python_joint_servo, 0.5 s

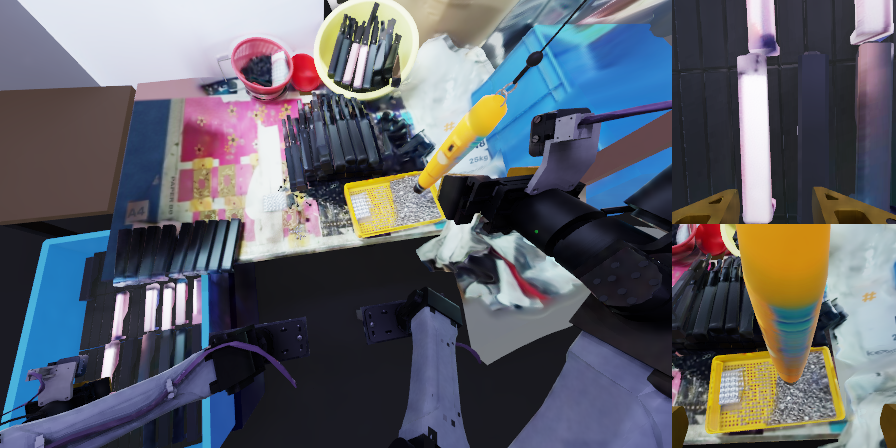R joints -41 39 65 -66 -32 -25, 188 -217 303, 84 -2 -54, -2 -100 1, 93. L joints 103 140 83 -33 22 103, -31 580 -116, 36 9 -93, 2 -100 -9, 32. Camera 51 36 565, 34 -12 -93, -16 -98 8
right.servo_j([-0.720, 0.685, 1.138, -1.154, -0.567, -0.441])
right.gripper.move(0.093)
left.servo_j([1.794, 2.439, 1.445, -0.570, 0.381, 1.793])
left.gripper.move(0.032)

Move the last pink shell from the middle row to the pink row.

left.servo_j([1.773, 2.616, 1.747, -0.828, 0.378, 1.748])
left.gripper.move(0.031)
